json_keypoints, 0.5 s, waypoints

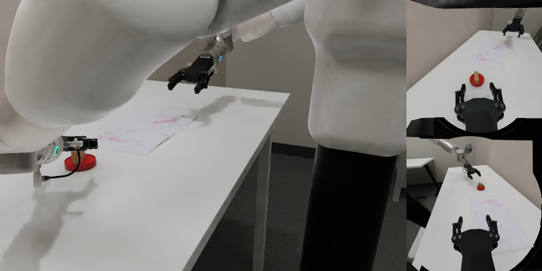R 418 -255 107, 12 92 -38, 99 -13 -1, 72. L 497 117 74, 39 -84 -38, -91 -42 0, 72. Camera 30 664 343, 32 -88 -35, -94 -34 0
{"right": {"points": [404.1, -365.0, 152.4, 372.4, -248.8, 107.4, 463.9, -260.7, 106.9]}, "left": {"points": [449.8, 217.4, 119.2, 454.9, 97.3, 74.0, 538.2, 135.7, 74.4]}}

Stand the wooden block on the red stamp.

{"done": true}
